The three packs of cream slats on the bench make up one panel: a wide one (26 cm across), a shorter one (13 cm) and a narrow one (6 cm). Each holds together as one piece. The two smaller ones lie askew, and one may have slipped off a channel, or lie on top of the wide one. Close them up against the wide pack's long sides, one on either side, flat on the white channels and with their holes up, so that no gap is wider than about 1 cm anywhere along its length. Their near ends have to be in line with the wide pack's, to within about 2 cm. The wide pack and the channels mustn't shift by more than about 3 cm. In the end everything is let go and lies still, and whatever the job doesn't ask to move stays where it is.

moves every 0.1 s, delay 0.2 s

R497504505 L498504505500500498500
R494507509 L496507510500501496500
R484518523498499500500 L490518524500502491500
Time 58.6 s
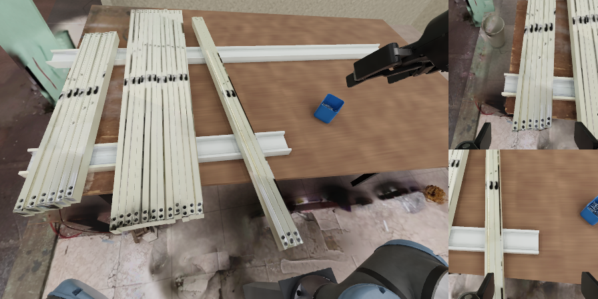C557 R573557327491588546598498521087 L391556289488587548597501523087

R476528536497499499500 L486528537500503486500
R465540551495498499500 L479539554500504480500
R458549563494498499500 L475548566500505475500
R452555571494498499500 L471555575499506472494
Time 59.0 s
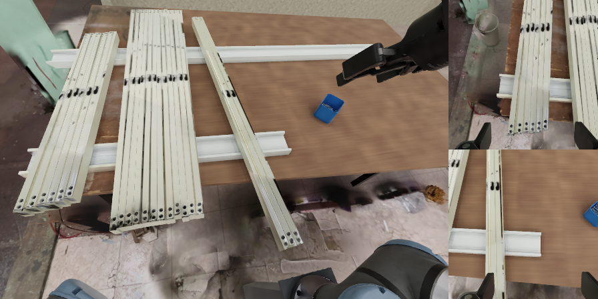C557 R570561332491589545598499521087 L389560294495587548597494522087

R449559575493498499500 L469559580499506470494
R447560578493498499500 L468561583499507469493
R447560579493498499500 L468562584499507469490
R446561580493498499500 L467562584500507469495
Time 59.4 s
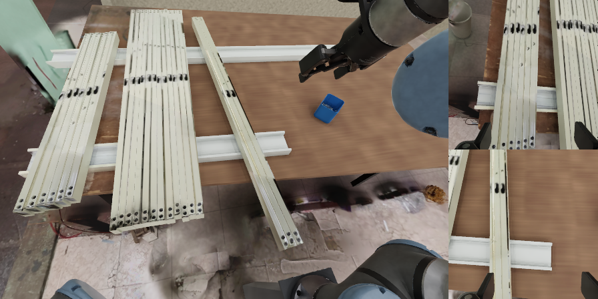C557 R559573348492591540597499523087 L382572311516586547595473517085

R446561580494498499500 L467563584500506468500
R446562580494498499500 L467563584500506468495
R446562580494498499500 L467563585499506468500
R447562579493498499500 L467563585499506468500
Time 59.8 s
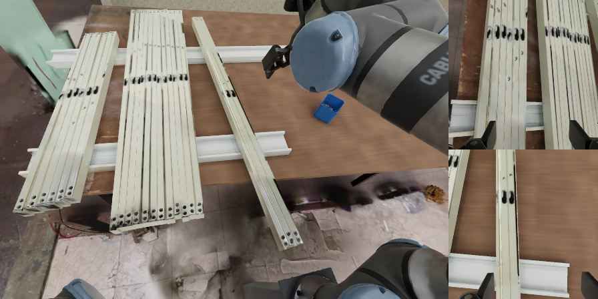C557 R546588367492593535597499525087 L374587331541579545585449512078

R447562578493498499500 L467563585499507468500
R452560572493498499500 L467563584499507468495
R456559566494498499500 L467564584500506468500
R464561556496498499500 L469564582500506468495
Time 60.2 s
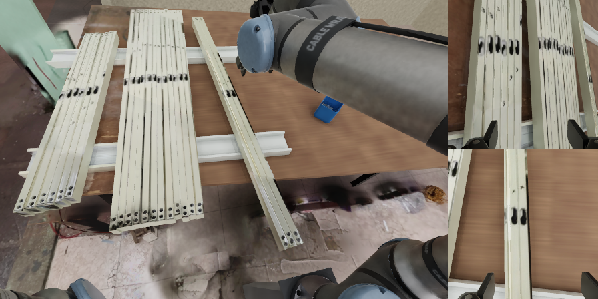C557 R533602386492595529596500526087 L366602351563565542569428508075

R471564548497499499500 L470564579500506468495
R480556535 L478565569500505473500
R487548525 L485567560499504478500
R493533515 L497569545499503486500
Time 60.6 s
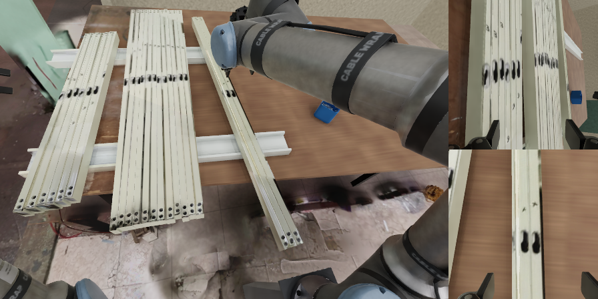C557 R523617400493597525596500528087 L358616371580546538548412505071

R496520509 L507570532500502492500
R498511505 L511560521500501496500
R499505503 L512549513
R500502502 L509533507
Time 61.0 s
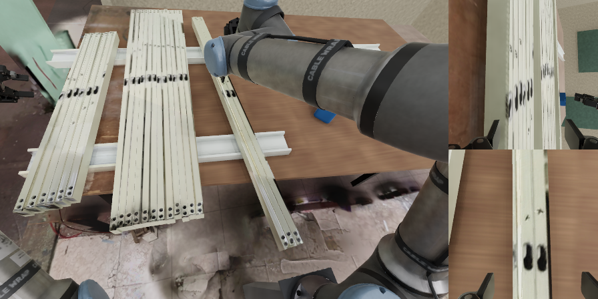C557 R521626404493597524596500528087 L356633383587534535535406505070

L507521504
L504512502
L503507501
L502504500
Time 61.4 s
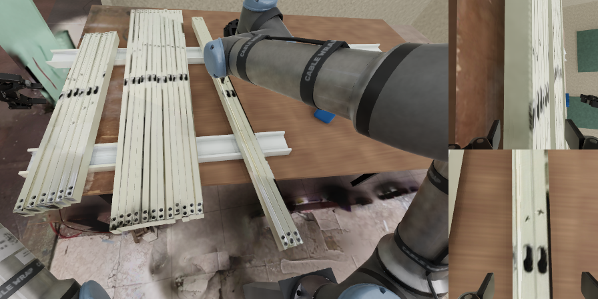C557 R521627405493597524596500528087 L358641385587533535534406504070

L501503500
L501502500
hold
hold
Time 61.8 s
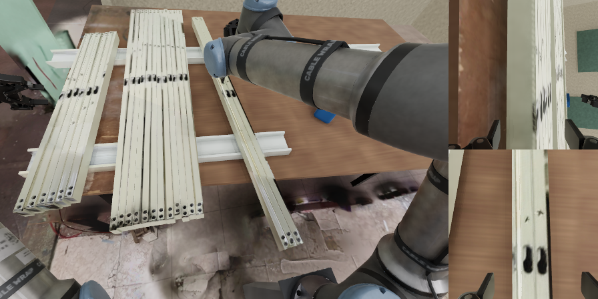C557 R521627405493597525596500528087 L359643385587533535534406504070

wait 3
R499507501 L505501502
R498514502 L509504503
R497531506 L521509507
R496546509 L532512510
R495553511 L535512511
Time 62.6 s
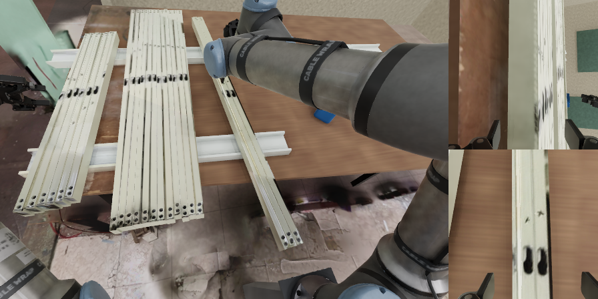C557 R521628405493597525596500528087 L360644386588533535534406505070

R495555512 L536512512
R496548510 L530510510
R497541509 L525508509
R498530506 L519505507
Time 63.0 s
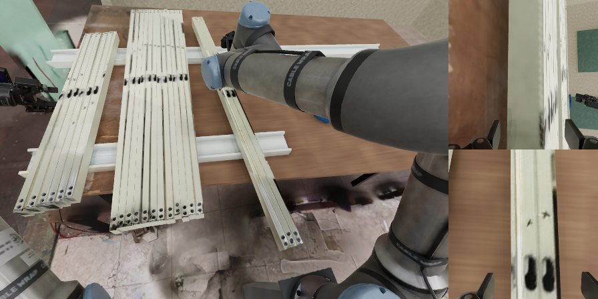C557 R520639408493597525596500528087 L368647388588533535534406505070

R499522504 L514502505
R500514503 L508500504
R500509501 L505499502
R500505501500499500460 L502498502500500500460
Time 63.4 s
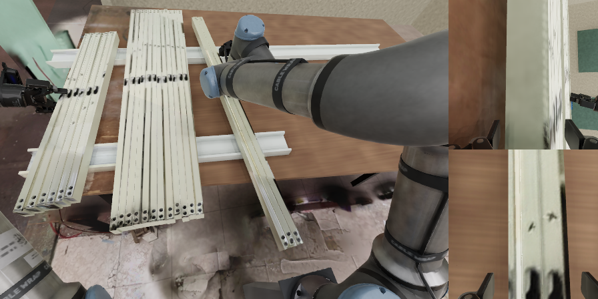C557 R519647409493597525596500528087 L373649390588533535534406505070

R500503500500499500460 L501498501500500500460
R500502500500500500460 L500498501500500500460
L500498500
R501502500500500500460 L499498500500500500460
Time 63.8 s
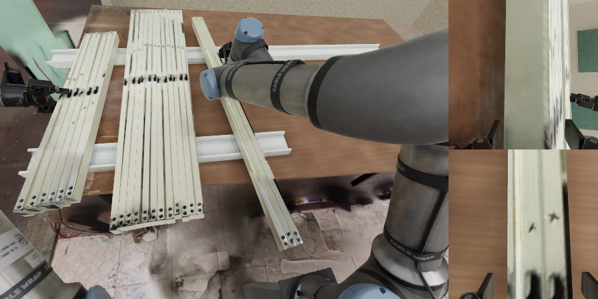C557 R519648410493597525596500528080 L374650390588533535533406505065

R500501499500500500460 L499498500500500500460
R500501499500500500460 L499498500500500500460
R500501499500500500460 L499498501501500500460
hold
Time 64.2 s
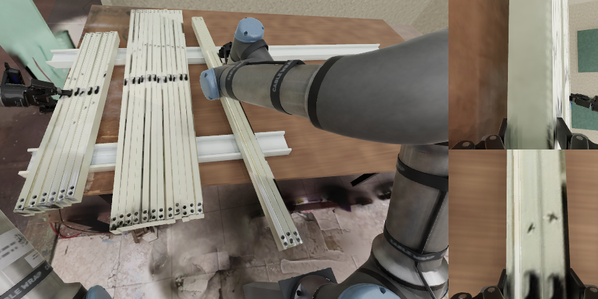C557 R519648410493597525596500528060 L374649390588533535533406505053

hold
hold
hold
R500495499 L504500495
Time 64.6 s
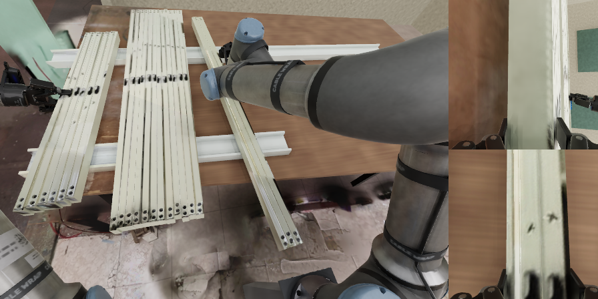C557 R519648410493597525596500528060 L374649390588533535533406504053

R500489499 L508499491
R490485508499501500490 L517499482499499500490
R480482517500503500490 L524499474
R465482531501504500490 L530500468499498500490
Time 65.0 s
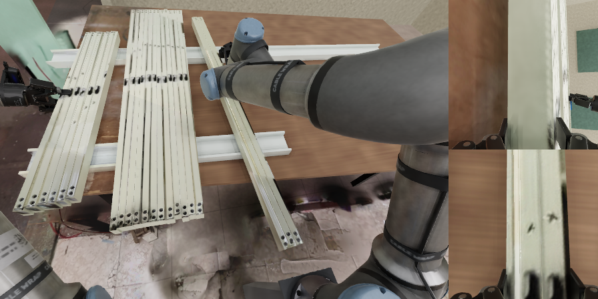C557 R519648410493597525596500528060 L374648390588532536533406504052

R454487540501506500490 L534501465
R447492546500507500490 L536502463
R442494550500507500490 L537502462499498500490
R441495550500507500490 L534502465
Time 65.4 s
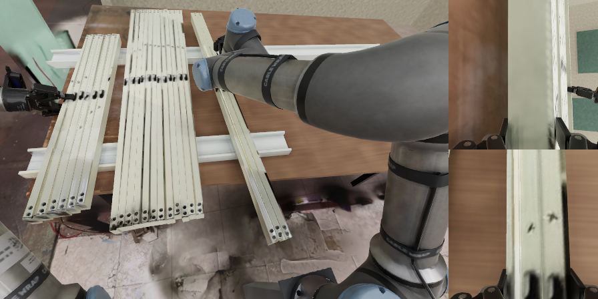C557 R512645415494597524597500525060 L380648384587533537534406504051

R442496550501507500490 L531502468
R452498541501506501490 L522502477
R462499532501505501490 L515502484
R474499521501503501490 L509502490
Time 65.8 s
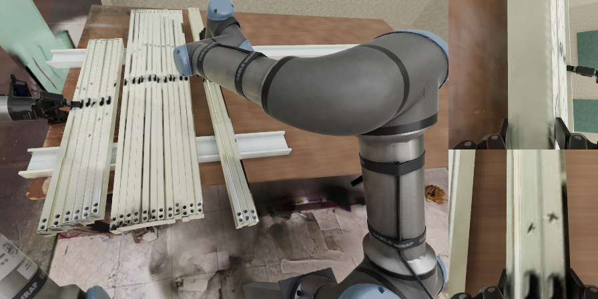C557 R499645427496597524598499520060 L388648376587533538534406505051

R484499513 L505502494
R491498507 L503502496
R495497504 L502503497
R497496503 L502503498
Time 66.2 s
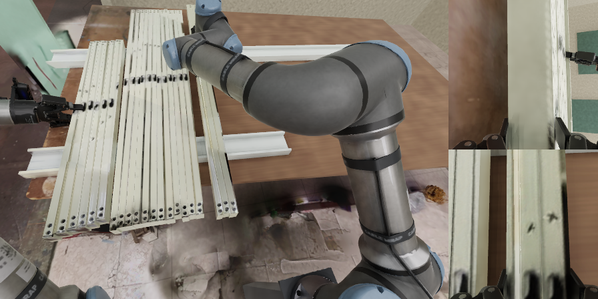C557 R492645433496597525599500516060 L391648373586533538534406505051

R498496502 L501502498
R499497501 L501502499
hold
hold
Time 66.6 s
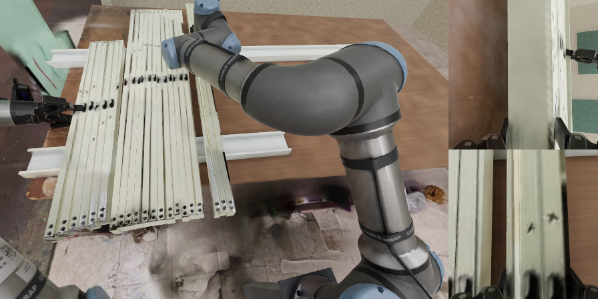C557 R491645434496597525599500516060 L391648372586533538533406505051

hold
R500503500 L502501500
R500505501 L505501501
R500508501 L507502501
R500511501 L510502501
R500511501 L511502501
R501509501 L512501501
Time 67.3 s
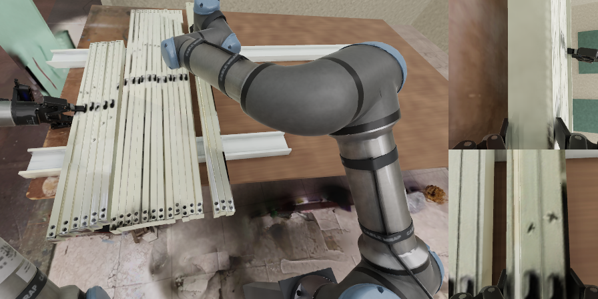C557 R491645434496597526599500516060 L392649372587533538534406506051

R501506500 L512501501
R501504500 L511500501500501500490
R501503500 L509500501
R501503500 L506499501
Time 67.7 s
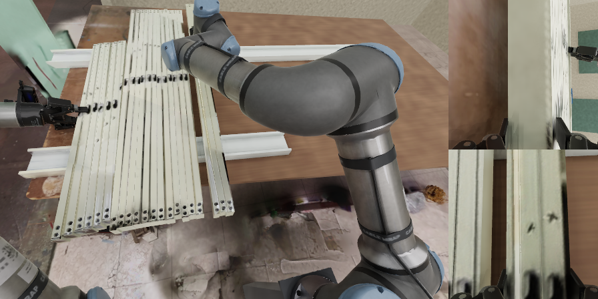C557 R490647435496597526599500516060 L395650372587533537533406506052

R501502500500500500514 L505499501500501500518
R501501500500500500509 L504499501500501500518
R500500500500500500509 L504499501501500500518
R500500500500500500509 L503499501501500500518
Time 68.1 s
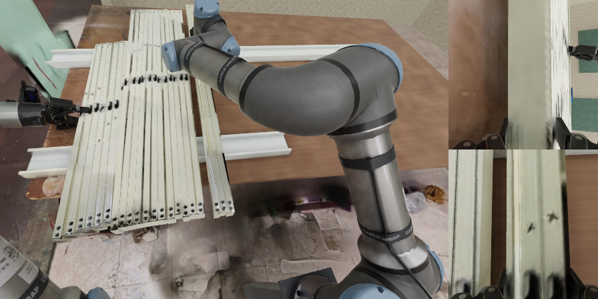C557 R491647434496597526599500516060 L396650372587533537534406506052

R500499500500500500508 L502499502501500500517
L500498502
L499498502
L499498501
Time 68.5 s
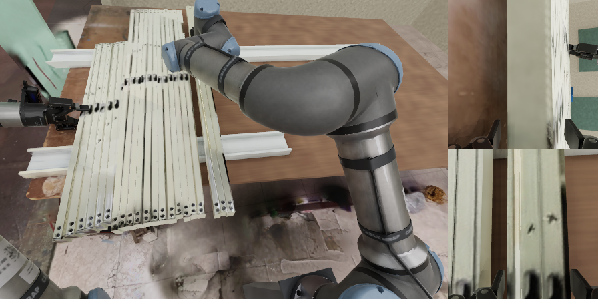C557 R491647435496597526599500516069 L397650372587533537534406506070

hold
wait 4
R500498500499500505500 L495500499
R500497499498500510500 L489500498
R500494499497500519500 L477500495
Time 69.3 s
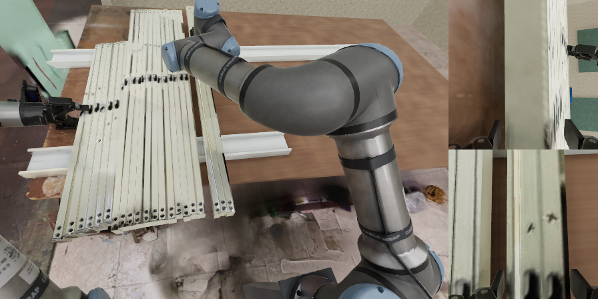C557 R491647434496597525599500516069 L396649373587533537534406505069

R500493498496500526500 L466499493
R500492498495500529500 L462489492
R500491498495500531500 L461478492
R495493498496500524500 L463458492
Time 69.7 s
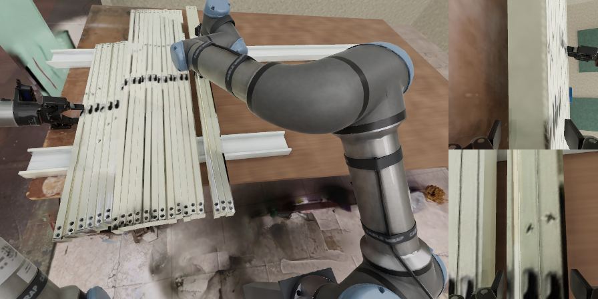C557 R491646434483596523598514516069 L392649372587533537534406505069

R490494497497500517500 L465441492
R484497497498500509500 L469432493
R480499496499500505500 L472430494
R479501496 L478442495
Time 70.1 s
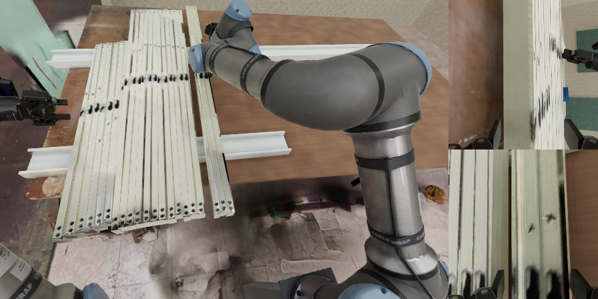C557 R490644434463591520593534515069 L383640370587533537534406505069

R478502496 L483454496
R481503496 L489470497
R484504496 L494482498
R488504497 L497491499
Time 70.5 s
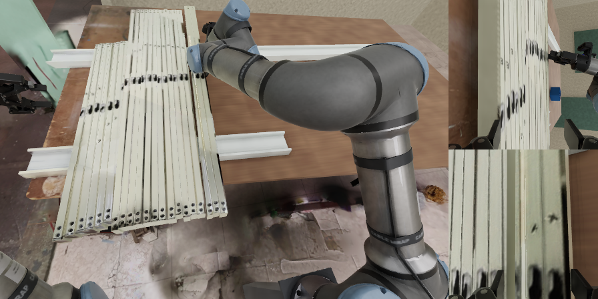C557 R485643433460590520592537515069 L377625369587533537534406505069

R492504498 L498496499
R494504498
R494504498
R494504498
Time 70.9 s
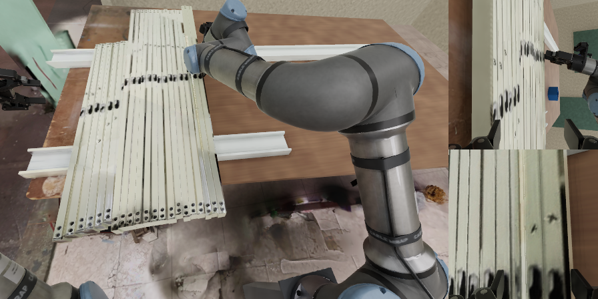C557 R483643433460590520592537514070 L376622368587533537534406505069

R494504498
R495504498
R495504498
R495504497
R495504497
R495504497
R495504497
R495504497
R498499498
R501495498
R506484497
R511472495
R518454491
R525441487
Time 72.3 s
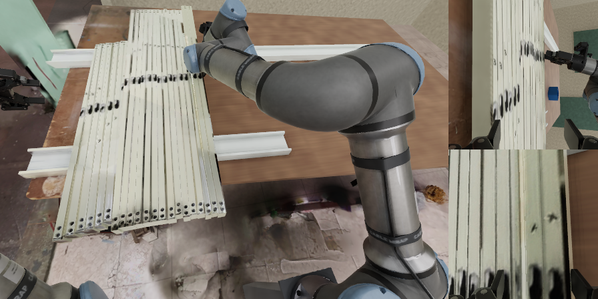C557 R483642433460590520592537515069 L375622368587533537534406505069

R526437484
R526436483
R521447485
R516459488
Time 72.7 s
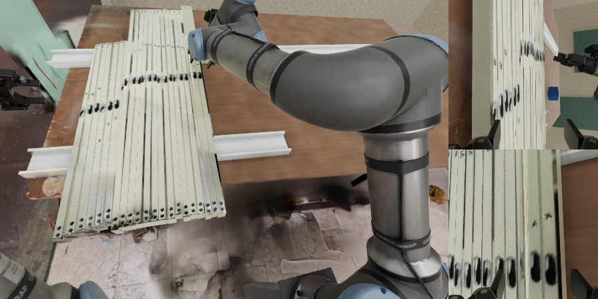C557 R488629430460590520591538515069 L375622368587533537534406505069

R511474492
R506485495
R504493497
R502497498
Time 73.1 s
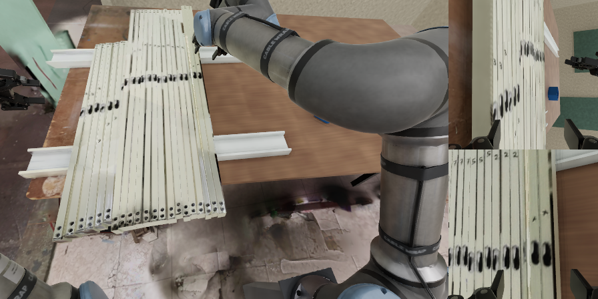C557 R492618428460589520591538515069 L375622368587533537534406505069

hold
hold
hold
hold
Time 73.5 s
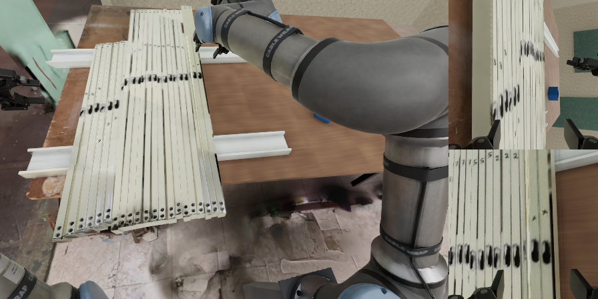C557 R493616427460590520591538515069 L375622368587533537534406505069

hold
hold
hold
hold
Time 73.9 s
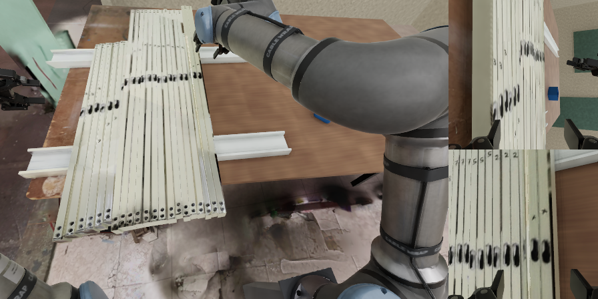C557 R493616427460590519591538515069 L375622368587533537534406505069

hold
hold
hold
hold
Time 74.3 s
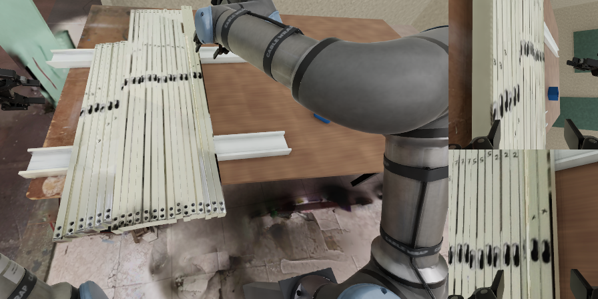C557 R493617427460590519591538515069 L376622368587533537534406505069

hold
hold
hold
hold
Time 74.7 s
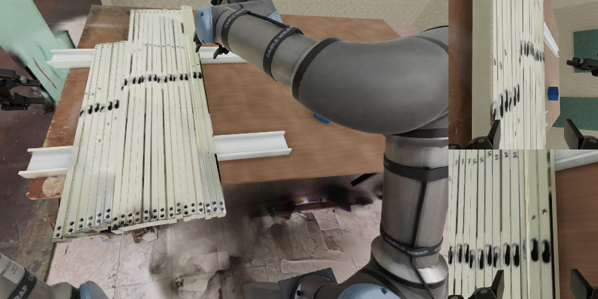C557 R493617427460590519591538515069 L375622368587533537534406505069

done
